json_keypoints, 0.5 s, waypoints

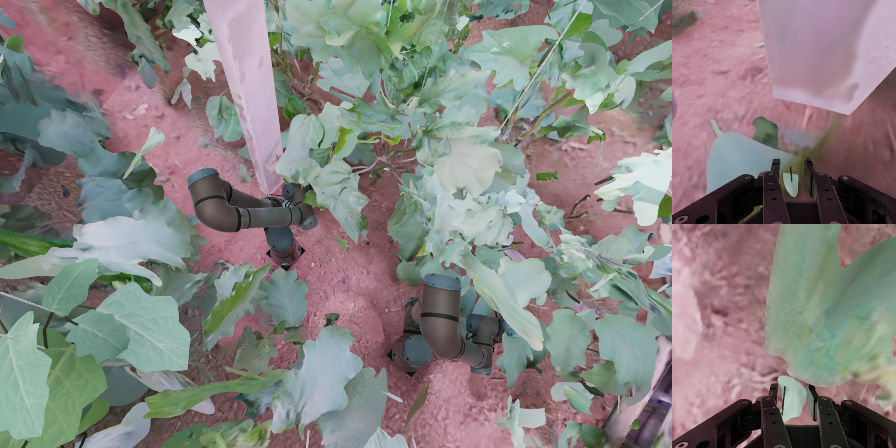R 272 -591 21, -1 -3 -100, 88 47 -2, 35. L 225 516 62, -14 52 -85, 96 27 1, 30. Camera -280 -187 1758, 29 24 -92, 64 -77 0
{"right": {"points": [273.8, -587.9, 140.9, 248.1, -604.0, 21.5, 296.9, -577.9, 20.3]}, "left": {"points": [241.4, 454.1, 163.3, 248.8, 522.7, 62.0, 200.7, 509.2, 61.6]}}

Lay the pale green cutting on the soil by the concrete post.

{"right": {"points": [274.0, -588.1, 154.4, 249.0, -604.6, 35.0, 297.0, -578.8, 33.8]}, "left": {"points": [241.6, 454.0, 163.4, 249.0, 522.6, 62.1, 201.0, 509.0, 61.7]}}
